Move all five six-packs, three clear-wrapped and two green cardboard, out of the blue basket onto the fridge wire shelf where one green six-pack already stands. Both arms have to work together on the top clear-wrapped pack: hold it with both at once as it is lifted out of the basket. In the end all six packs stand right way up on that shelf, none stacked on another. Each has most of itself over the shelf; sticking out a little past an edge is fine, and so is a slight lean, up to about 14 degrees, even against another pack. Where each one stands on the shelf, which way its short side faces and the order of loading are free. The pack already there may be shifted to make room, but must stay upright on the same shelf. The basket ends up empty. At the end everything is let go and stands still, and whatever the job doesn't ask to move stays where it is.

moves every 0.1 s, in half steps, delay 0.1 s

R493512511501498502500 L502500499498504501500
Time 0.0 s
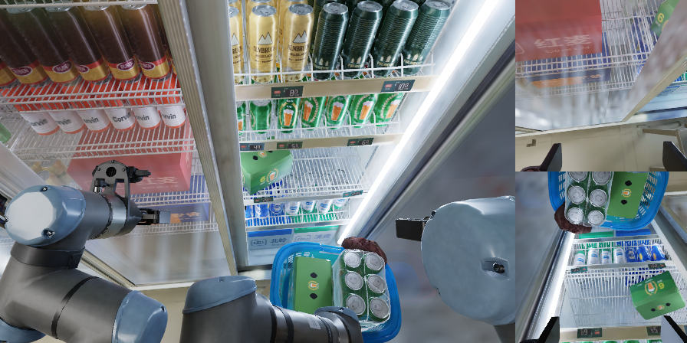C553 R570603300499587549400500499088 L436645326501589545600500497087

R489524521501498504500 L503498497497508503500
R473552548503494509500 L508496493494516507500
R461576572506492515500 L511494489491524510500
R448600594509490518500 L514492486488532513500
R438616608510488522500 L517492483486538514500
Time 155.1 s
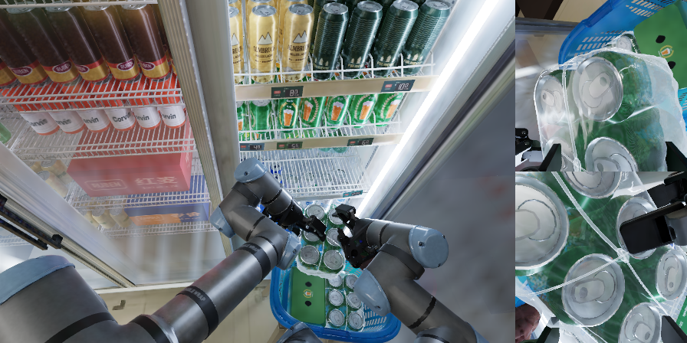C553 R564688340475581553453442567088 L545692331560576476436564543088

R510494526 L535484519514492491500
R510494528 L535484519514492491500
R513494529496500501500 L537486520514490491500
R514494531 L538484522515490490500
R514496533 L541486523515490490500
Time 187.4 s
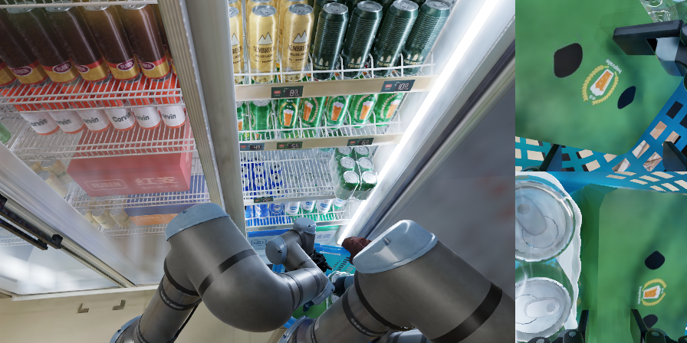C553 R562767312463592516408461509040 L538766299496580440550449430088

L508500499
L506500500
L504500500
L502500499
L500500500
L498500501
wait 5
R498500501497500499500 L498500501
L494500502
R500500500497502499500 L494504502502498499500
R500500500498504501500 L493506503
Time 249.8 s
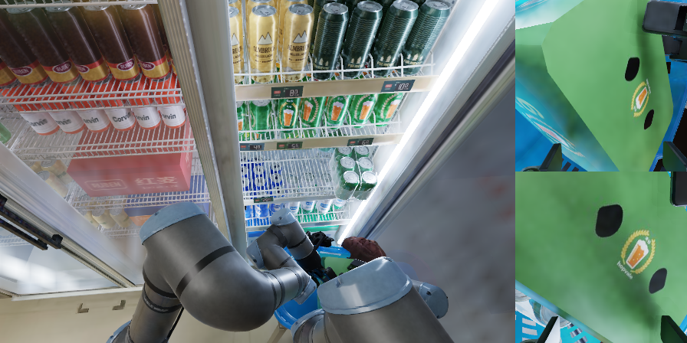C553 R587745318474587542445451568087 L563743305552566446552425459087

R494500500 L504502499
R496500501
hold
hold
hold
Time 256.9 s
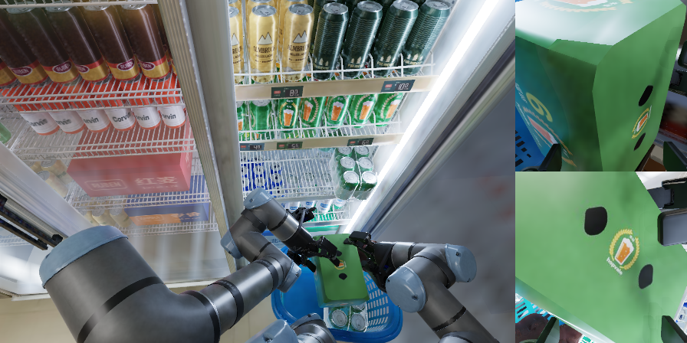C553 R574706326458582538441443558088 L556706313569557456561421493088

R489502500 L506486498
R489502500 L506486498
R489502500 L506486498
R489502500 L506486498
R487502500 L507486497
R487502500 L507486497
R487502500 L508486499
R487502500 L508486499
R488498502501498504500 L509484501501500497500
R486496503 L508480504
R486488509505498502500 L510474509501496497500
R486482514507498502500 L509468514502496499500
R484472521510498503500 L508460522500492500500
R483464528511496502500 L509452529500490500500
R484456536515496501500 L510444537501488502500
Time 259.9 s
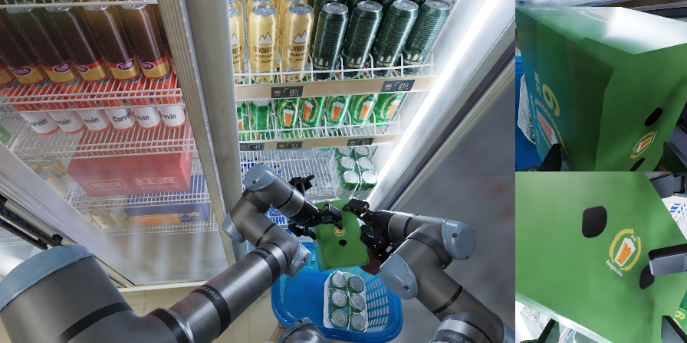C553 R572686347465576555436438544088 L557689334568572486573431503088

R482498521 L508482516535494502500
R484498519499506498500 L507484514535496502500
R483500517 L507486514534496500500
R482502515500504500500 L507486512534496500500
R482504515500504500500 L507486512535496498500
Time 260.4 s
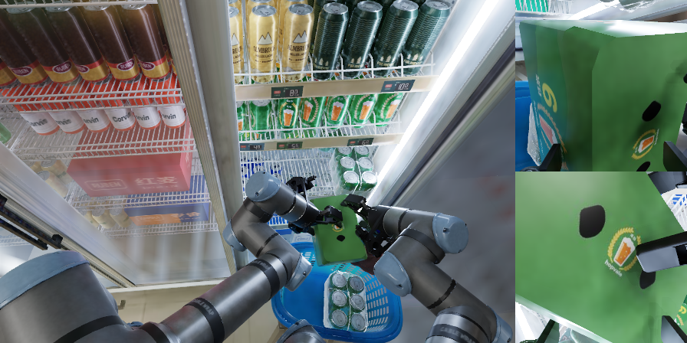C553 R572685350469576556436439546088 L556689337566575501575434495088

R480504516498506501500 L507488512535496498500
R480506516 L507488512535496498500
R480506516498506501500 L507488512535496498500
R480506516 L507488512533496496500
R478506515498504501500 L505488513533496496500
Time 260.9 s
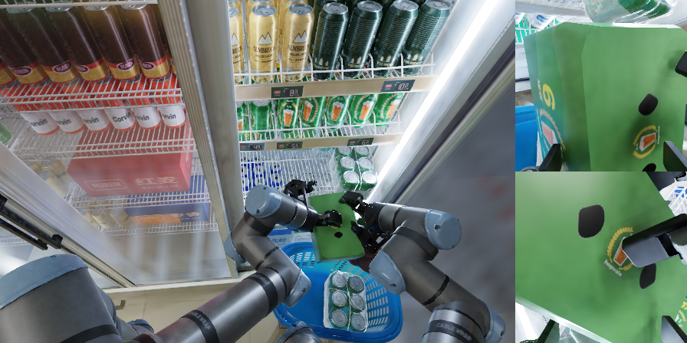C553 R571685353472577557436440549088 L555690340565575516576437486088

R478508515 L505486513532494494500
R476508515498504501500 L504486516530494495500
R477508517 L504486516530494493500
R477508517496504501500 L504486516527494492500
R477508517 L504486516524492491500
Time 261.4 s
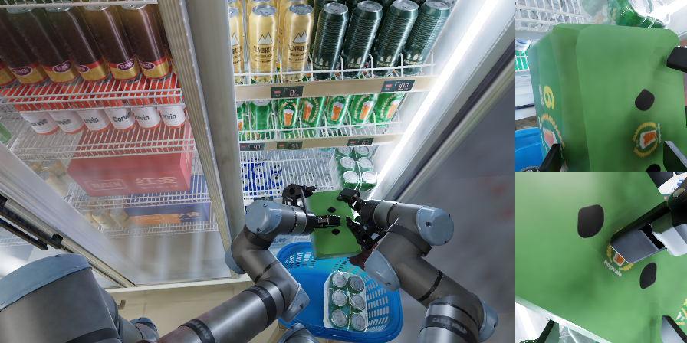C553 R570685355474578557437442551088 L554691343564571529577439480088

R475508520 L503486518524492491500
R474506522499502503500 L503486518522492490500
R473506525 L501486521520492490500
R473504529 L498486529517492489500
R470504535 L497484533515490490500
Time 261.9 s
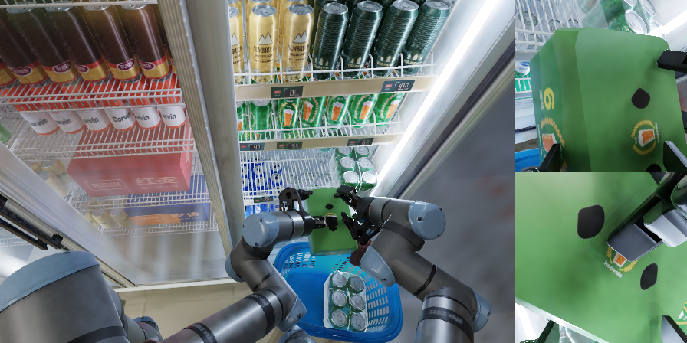C553 R569686358476578557437443553088 L553691346564566540577440477088

R470504539501500502500 L495484538513490489500
R469506542 L494484541511490489500
R467506544503500503500 L493484543510490488500
R470504539 L493486539509492490500
R470504541 L495486538509492490500
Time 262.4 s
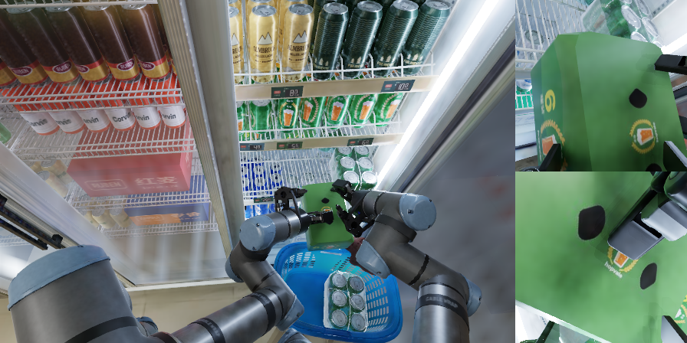C553 R567687364477578558438442553088 L550691352563561548576439478088

R470504541503496503500 L496484540509494490500
R471502543 L496482542507494491500
R470502545 L495482544507494491500
R471502547503496501500 L495482544507494491500
R471502547 L496482546507494491500
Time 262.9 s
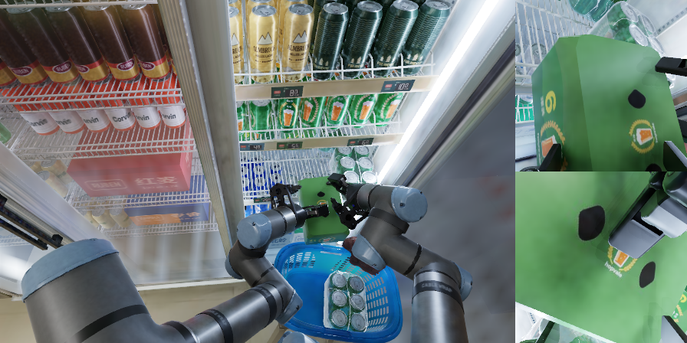C553 R565687371477577559437442551088 L548691358563558553575437479088

R473502542 L498482539507494491500
R473502542505494502500 L498482539507494491500
R473502542507492502500 L496482542509494490500
R471502543509492501500 L496482542509492490500
R470502545509490501500 L495482544509492490500
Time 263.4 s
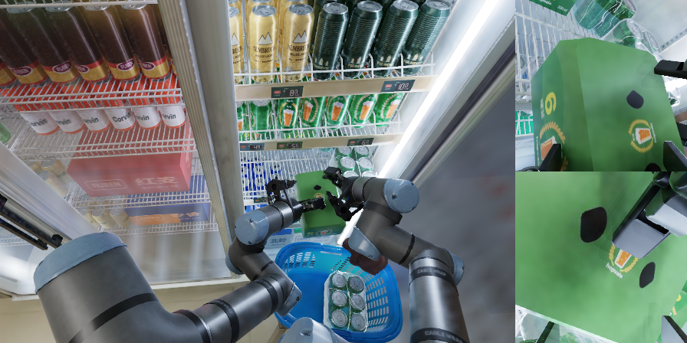C553 R563687377476576560436441549088 L546691364562554557574436481088

R468500546509492501500 L494482547509490490500
R469500548509490501500 L494482547508490488500
R472500538509492501500 L498484539507492491500
R472502538509490501500 L498484539507492491500
R470502539510490498500 L498486539507492491500
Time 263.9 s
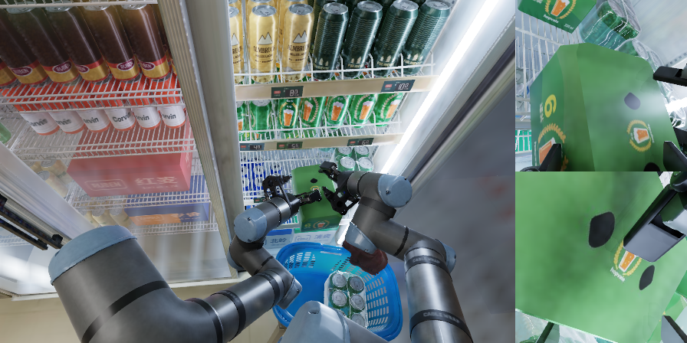C553 R560687384475574563434440544088 L544691371560550562573434483088

R469504542512488498500 L496486542507492489500
R467504542512488498500 L495488543508492488500
R465504545514488497500 L493488545508492488500
R465504545515486499500 L493488545508490488500
R470504535511488500500 L496488536507492491500
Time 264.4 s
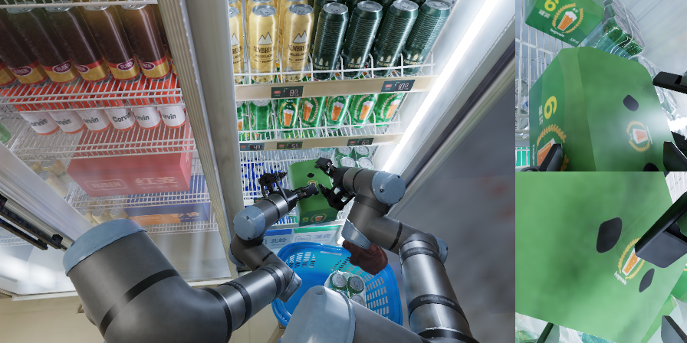C553 R558687390474570566430439538088 L542691378559547566571432484088

R470504535509490501500 L496488536507494491500
R471506536506490500500 L497490537507494491500
R470506539506490500500 L498490539508496493500
R470506541506490500500 L498490539508496493500
R470506541506492500500 L498490539508496493500
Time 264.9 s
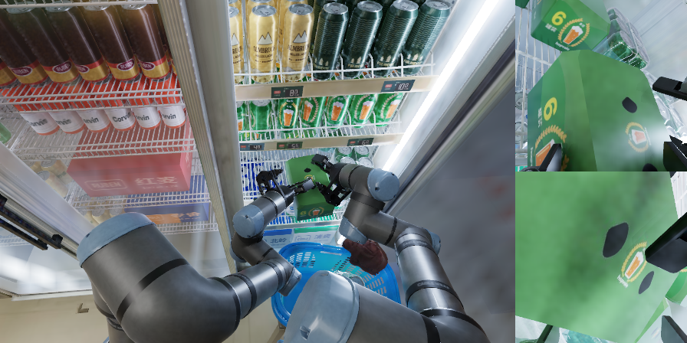C553 R556688396473568568428438532088 L540691383557543570570430486088

R472506538506492500500 L499490537506496493500
R472506534505492502500 L499490532506496493500
R474506529505494502500 L500490528506496493500
R476506526505494502500 L501490525504498494500
R477506524505494502500 L500490523504498494500
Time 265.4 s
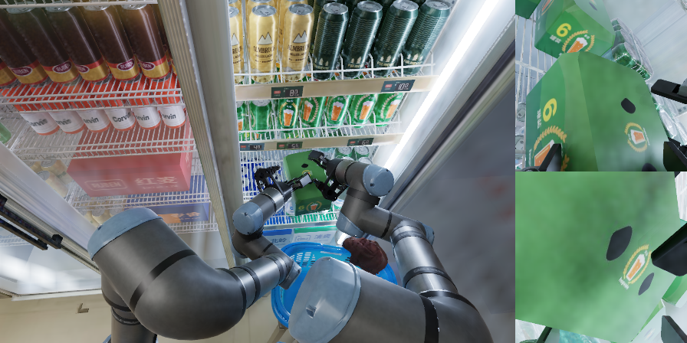C553 R554689402472566570427438528088 L539692389556540572569429486088

R477504524505494502500 L501492521504498494500
R478504521505494502500 L501492519502498495500
R479504518505494502500 L502492516
R480504516505496502500 L501492515503498497500
R480502516505496502500 L503492514
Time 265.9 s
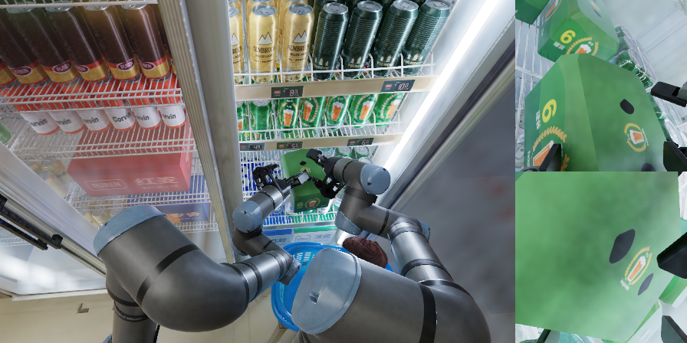C553 R553689405470564571426438525088 L538693392555539574568428487088

R481502513505496502500 L502490512
R481502513505496502500 L502490512503498497500
R483502511503496503500 L503490509
R483502511503496503500 L503490509
R484502508 L503490507
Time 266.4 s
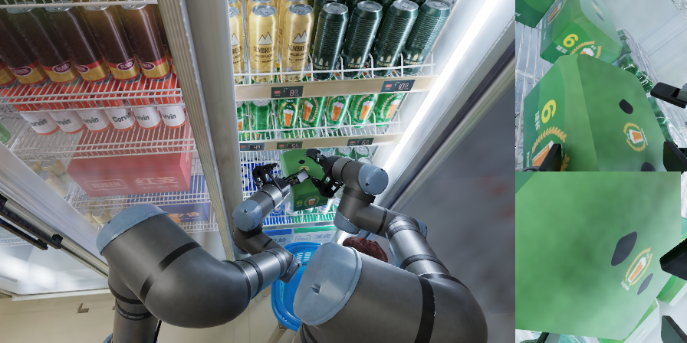C553 R552690407470562572426437523088 L537693394554539575568428488088

R483500506 L505490507
R485502506 L504492505500500496500
R486502503 L505494502
R486504503 L504494500
R488506502 L504496500
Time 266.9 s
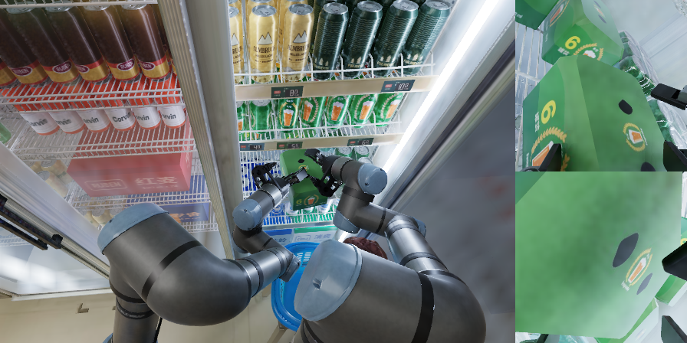C553 R552690408469562573426437523088 L537693395554538575568428488088

R488506502 L504498499
R488508502503498503500 L504500499
R488508502 L504502499
R487508500 L504504500
R489508500 L504504500
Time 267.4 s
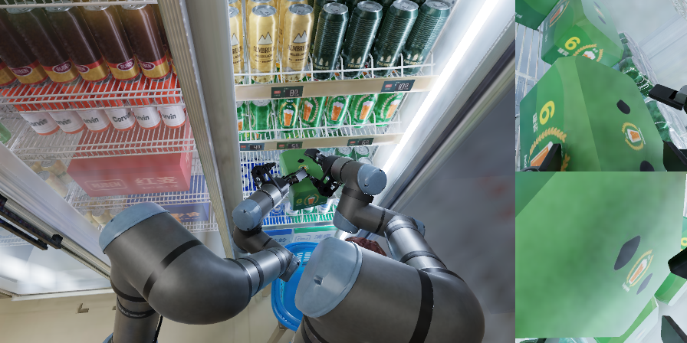C553 R552691409469561573426436522088 L537693395554537575567427488088

R489508498 L504504500
R489508498 L504504500
R489506498 L504502499
R489506498 L504502499
R489504498 L504502499
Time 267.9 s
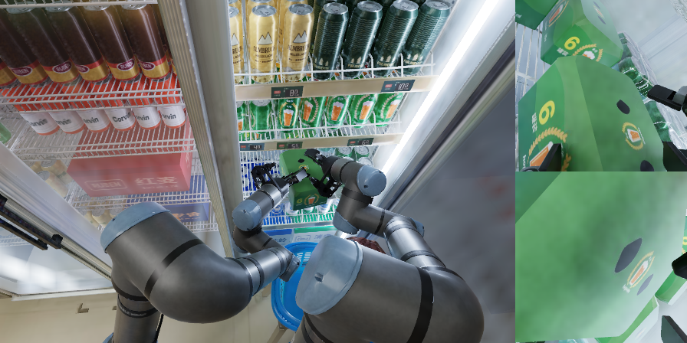C553 R552691409469560574426436521088 L537693395554537575567427488088

R488504496 L504502499
R488504496 L504502499
R488504496 L504502499
R488504496 L504502499
R489504498 L504502499
R489504498 L504502499
R489504498 L504502499
R489504498 L504502499
R489504498 L504502499
R489504498
R491504499 L502502499
R495504498 L499502496
R499502498 L497502493
R504496494 L493502481501500502500
R507488489500496500500 L491502469
R509486490 L491500471501498504500
R508484488 L489498466
R510490486 L490498463502498506500
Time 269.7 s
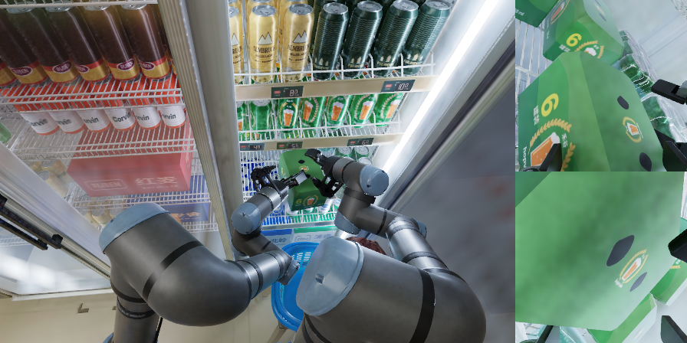C553 R552690408468560573426436520088 L536694393554537575568427488087

R509492484 L488498457
R508494486 L491498465
R508500486 L490498463500498504500
R506504487 L488500462
R506508487498502501500 L487500458500498504500
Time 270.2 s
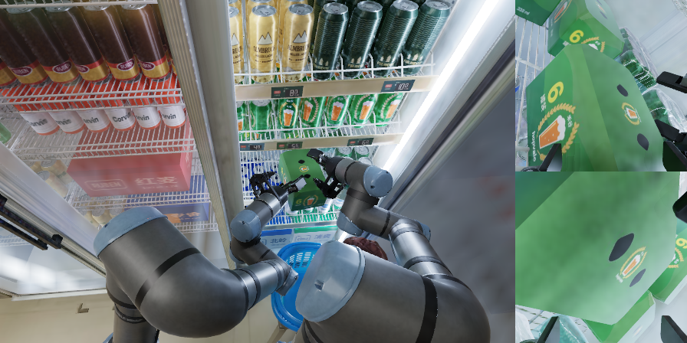C553 R554689406468560573426436520088 L535694387553538576569429488087

R505506490 L487500466
R504510492 L485500465
R502514495 L484500463499500503500
R500514496 L484500470
R499520498 L481502466499500503500
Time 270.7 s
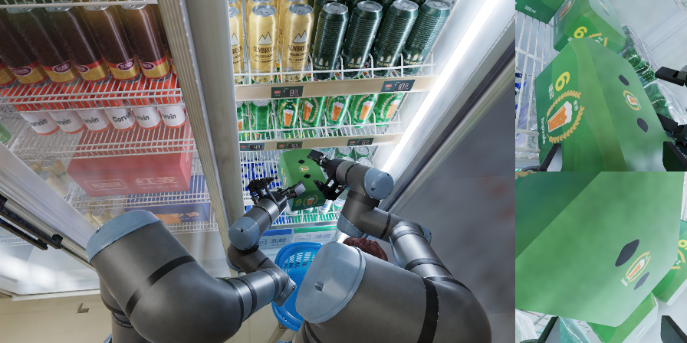C553 R554690405468560573426436521088 L533695382552540576571430488087

R498526501497500499500 L479502465499498503500
R496528501 L478504463
R494528502 L476504464497498503500
R492522501 L477506466
R490518502 L476506470
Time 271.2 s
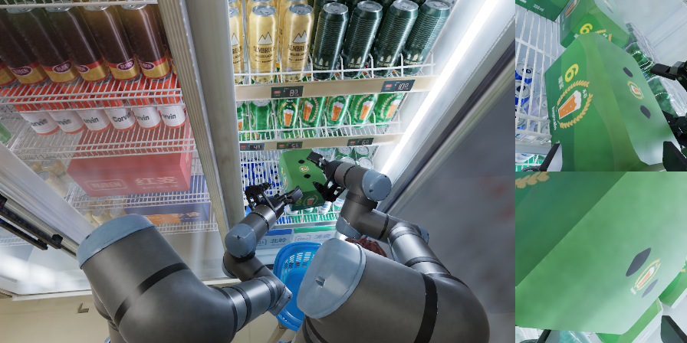C553 R554693405468561573426436521088 L530695377551541576572431489087

R489512500 L478508474497498503500
R489508500 L478506476
R489506498 L479506478
R489506498 L479506478499498503500
R487504499 L479508478
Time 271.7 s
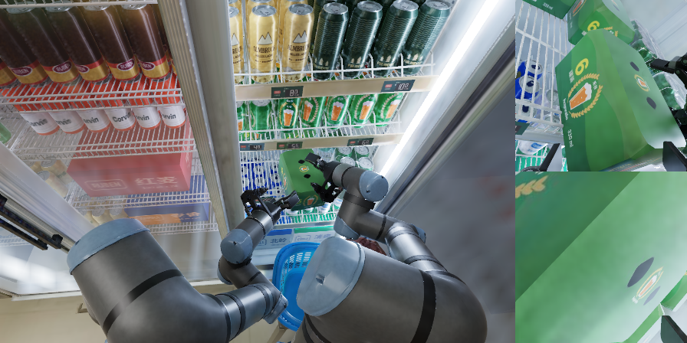C553 R553694405469561573426436521088 L527697373550543576573432491087

R482504498 L479508478497500503500
R473504497 L477508479
R467504497 L477510479497498503500
R459502498 L477512479
R452502498 L475512479497498503500
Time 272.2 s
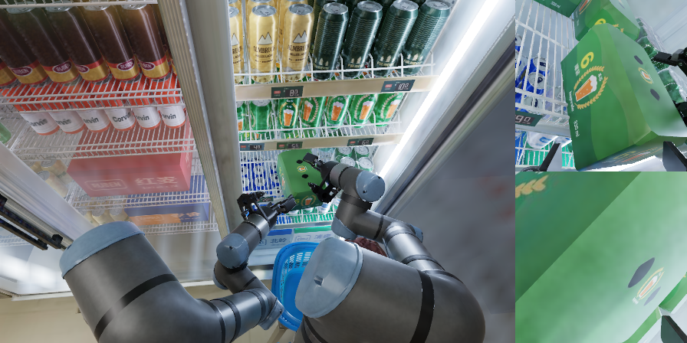C553 R550694405469561573426437521088 L524698370549544575574433492087

R455500500 L479510482
R453500500 L479510482496498501500
R453500500 L479510482
R457500499 L479510484496498501500
R455500500 L480510486
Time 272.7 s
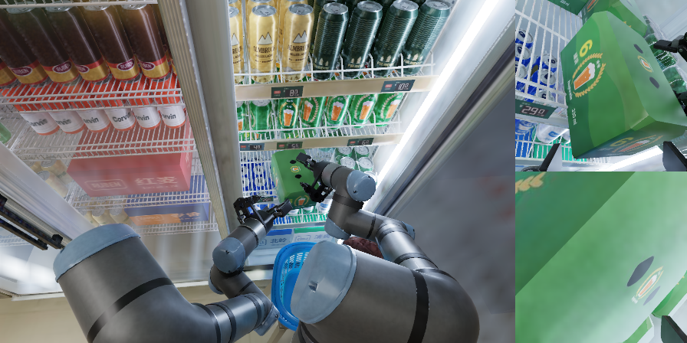C553 R544694405469561573426436522088 L521700367548546575575434494087

R453500500 L480510486497498503500
R457500499 L482510487
R453502500 L481510488497498503500
R453502500 L481510488
R455502500 L483510489497498503500
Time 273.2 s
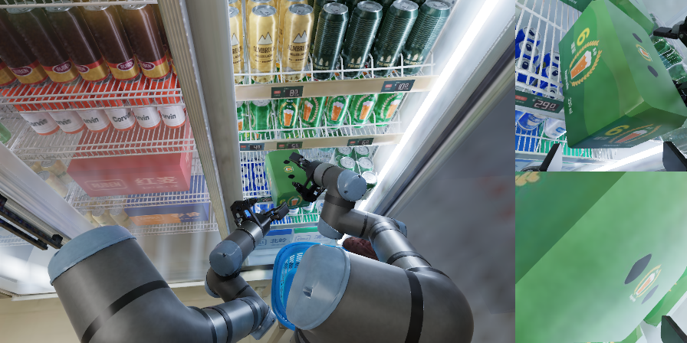C553 R538694405469561573426436522088 L518702365546548574576435495087

R455502500 L481510490
R453502500 L481512490497496503500
R458502501 L481510490
R454500502 L481510490497496503500
R453500500 L483510489
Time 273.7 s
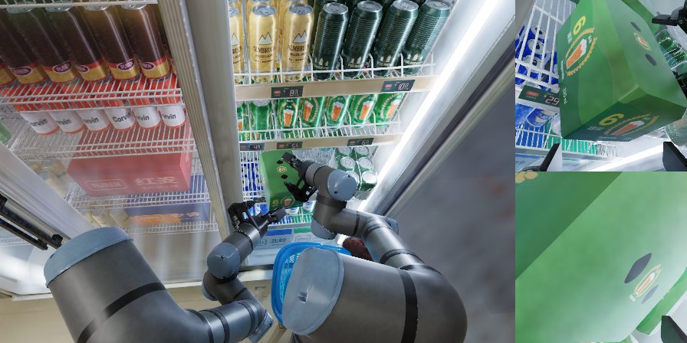C553 R532694406469561573426436522088 L515703363545550574576436497087

R456500502 L484510491497498503500
R456500502 L484510491
R456500502 L485510493497498503500
R458500501 L485510493
R458502501 L485510495497496503500
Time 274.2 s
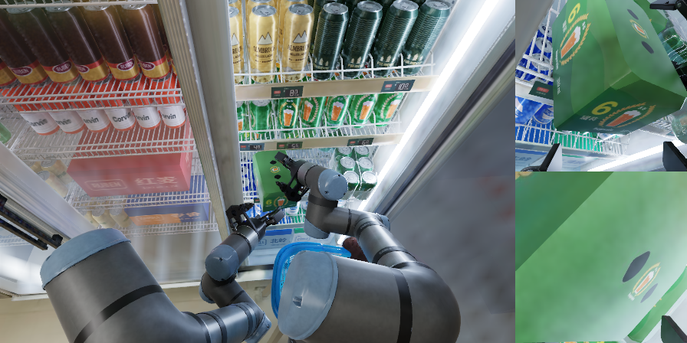C553 R526694406469561572426436522088 L514705362543551574577437498087

R460502500 L485510495
R462502501 L485508495
R466502500 L488508496497498503500
R472502500 L490506495
R475500501 L490506497
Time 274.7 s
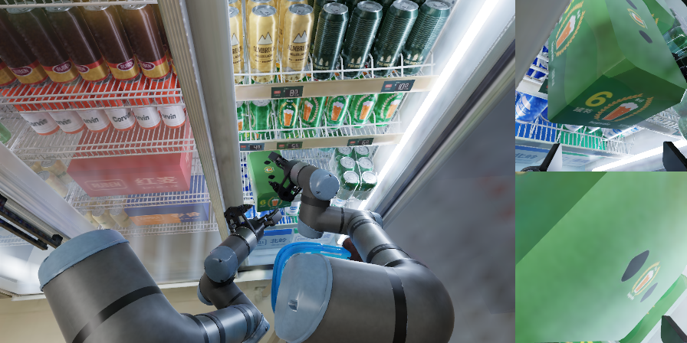C553 R520694406469561572426436522088 L512706361542553574578438500087

R477502500 L490506497497498503500
R477502500 L488506496
R478502499 L488506496
R478502499 L488506496499496503500
R483502500 L489506498
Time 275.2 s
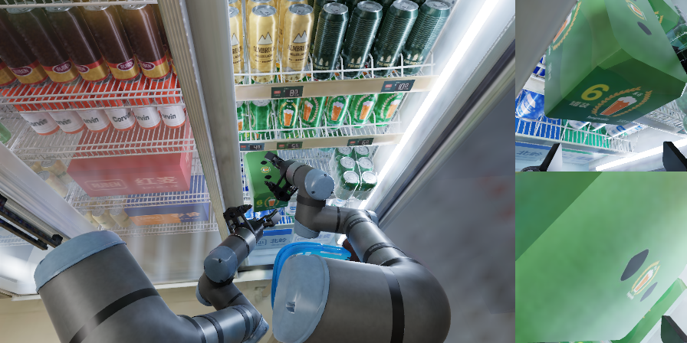C553 R517693406469561573426436522088 L511707360541555573579439502087

R485502499 L489506498
R487502500 L491506499499496503500
R489502500 L491506499
R491502499 L491506499497498503500
R493502498 L490506497
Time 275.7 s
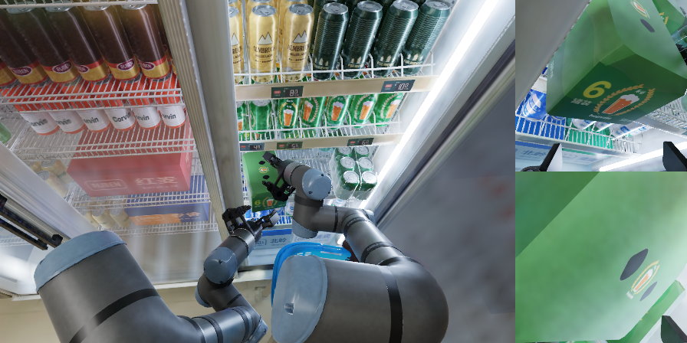C553 R516693406469561573426436522088 L509708360539555574580440503087

R493502498 L490506497
R493502498 L490506497496498501500
R493502498 L491506499
R493502498 L491506499
R493502498 L493504498
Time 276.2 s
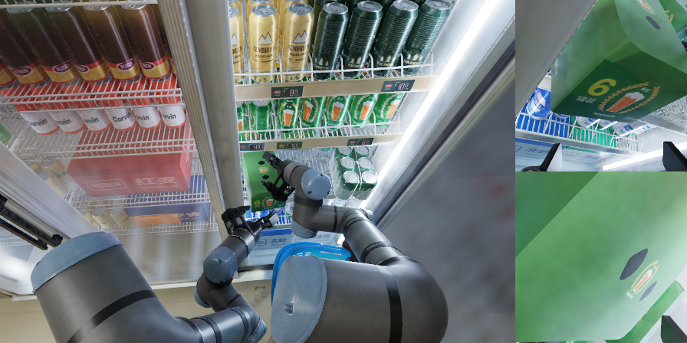C553 R515693406469561573426436522088 L508709360538557573580441505087

R494502500 L493504498499498503500
R496502500 L493504498
R496502500 L491504499
R496502500 L491504499499496503500
R496502500 L493504498
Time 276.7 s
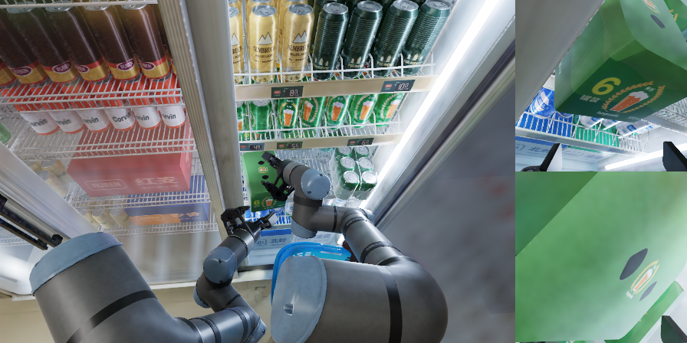C553 R515693406469561573426436522088 L507710360537558573581441506087

R496502500 L493504498
R496502500 L496502500
R496502500
R496502500
R496502500
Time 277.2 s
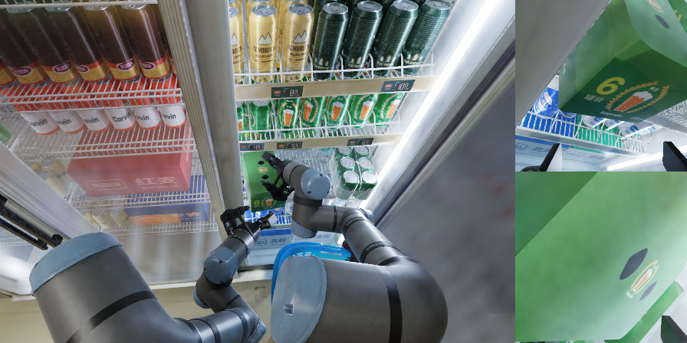C553 R515693406469561573426436522088 L506711360535558573581442507087

R496502500
R496502500
R497502499
R506504498499500498500 L496502500499500503500
R515504499 L494504500497500503500
R527502488 L487510500495496508500
R539498479499502496500 L484516502493494511500
R551490460496502495500 L483520506493490515500
R559482446493504492500 L484524508492488520500
R564466425489506489500 L492524514491484527482
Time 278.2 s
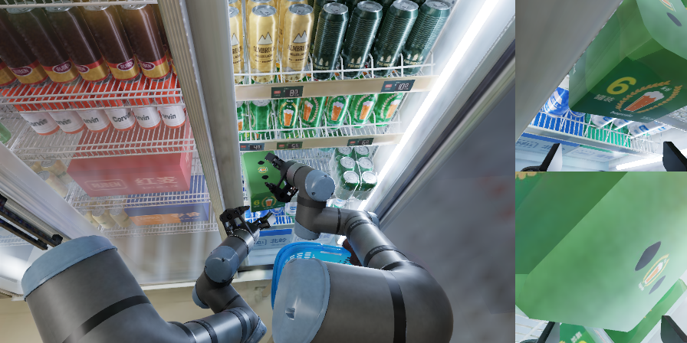C553 R519693404470562572425438522088 L504713360531562572584446511087

R566452407484508485500 L498524518493482533482
R564436391478512481500 L513518523495480543482
R558424380475514477500 L525512527499480549490
R552418376469518475500 L540504528505480558500
R546416376469522475500 L554494529508482563500
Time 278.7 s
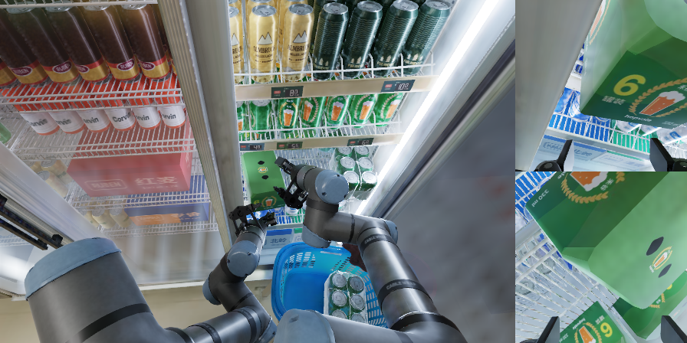C553 R528685390478570568422446531088 L505716362512568572591463521069

R546418383468524476500 L560488529516484565500
R544420390468526478500 L564484529519486563500
R542434407472524483500 L555484527518490555500
R538446424477522485500 L547486523517494545500
R528464449484516491500 L532490516511496530500
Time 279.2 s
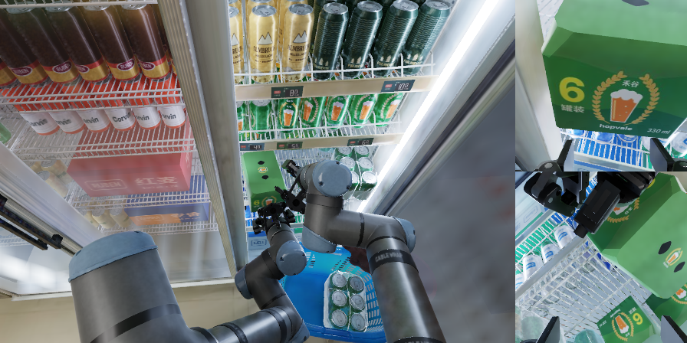C553 R535673374495582557421462548088 L513715367484563576596491527069

R518478468491510493500 L521494511509498518500
R511488483494506496500 L511498507503498509500
R505494492 L506500504
R503498497 L503500503
L503502501
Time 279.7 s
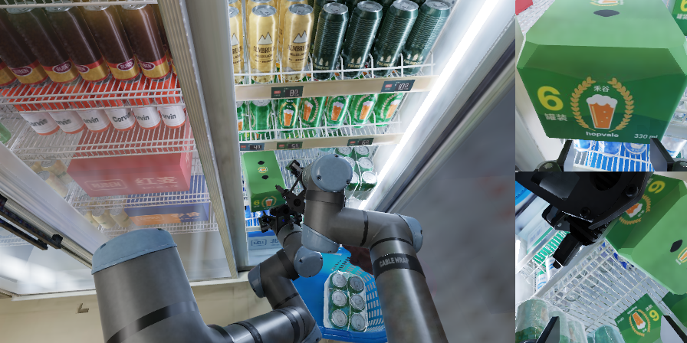C553 R538670369501585552423468554088 L515714368477557579596500528069

R507496495498502501500 L500502506
R511494489498504501500 L498502511
R522490483496508500500 L495500521
R528488479494510500500 L491500529
R527490479493510498500 L491500529
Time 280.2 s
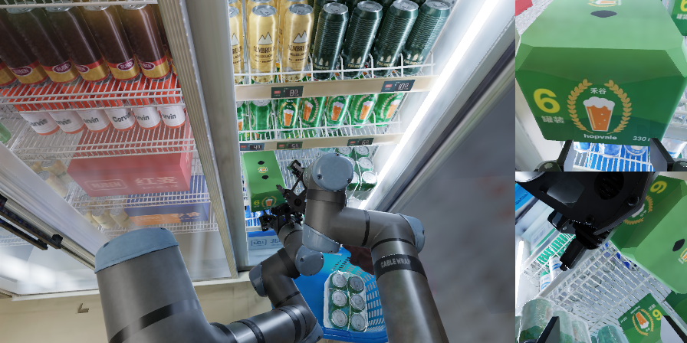C553 R539669368502586551423469556088 L516714370476557578596500528069

R527492479493508498500 L491500529
R527494481493508498500 L491500529
R525494482496508500500 L492498531
R526496484496508500500 L492498531
R526496484496508500500 L489498534
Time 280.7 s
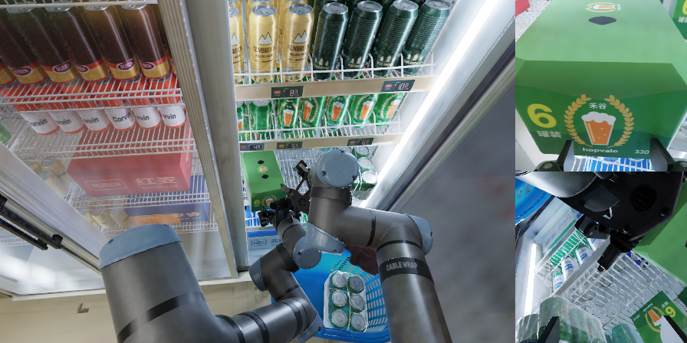C553 R543668365505588548426471561088 L515714374477557578596500528069

R526498484496508500500 L489498534502498499500
R529498481494508500500 L491496538502492499500
R533500479494508500500 L489496540502488499500
R536502476494508500500 L486494544500486500500
R538502475494508500500 L484494544500486500500
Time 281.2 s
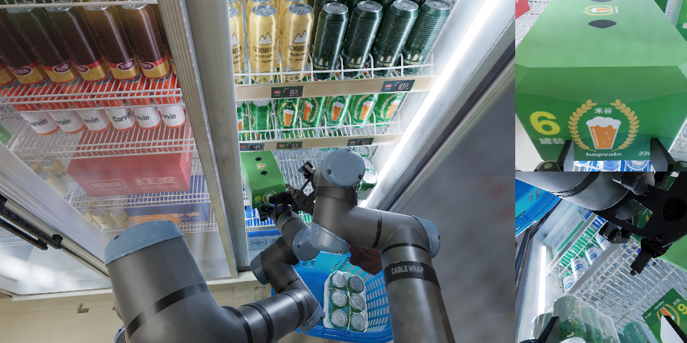C553 R547667362507589545428473564087 L514713379475557578595500530070

R531502480494508500500 L484494538500490500500
R528504483496506500500 L481494535500496500500
R524506485496506500500 L480496531
R523506487496506501500 L477496530500504500500
R521506488496506501500 L477498525
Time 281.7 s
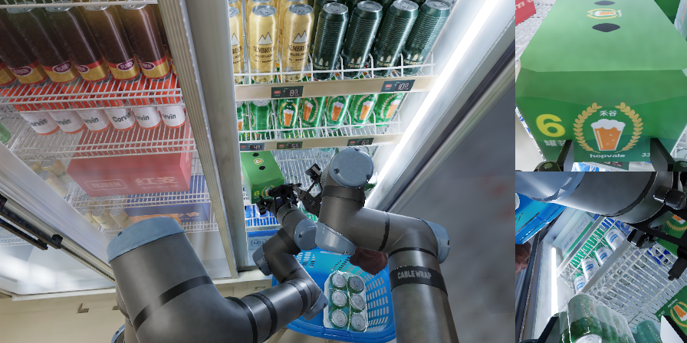C553 R552667359509590542431475568087 L512712385472557577594500534070

R520508486496506501500 L479498525500508500500
R520510486496506501500 L481498522500508500500
R520510486 L480498520500508500500
R519510489496504500500 L481500518500508500500
R517508489 L482500515500506500500
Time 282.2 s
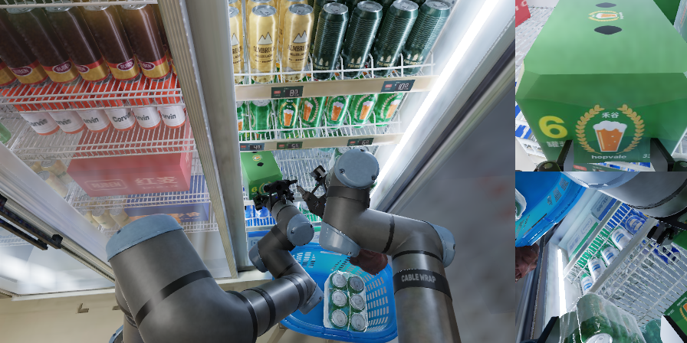C553 R555668357510591540433476570087 L510712388474557578595500531070

R515508490 L485500512
R514508491498504501500 L488502509
R514508491 L491502505
R512508493 L493502505
R512508493498504501500 L493502505
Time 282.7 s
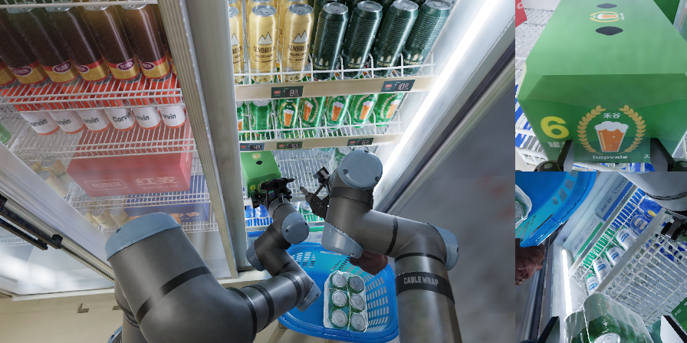C553 R557669355511591539434477572087 L508712390476557579596500529070

R511508494 L493500505
R511508494 L493500505
R509506495 L495500504
R509506495 L494500502
R509506495498502501500 L494500502
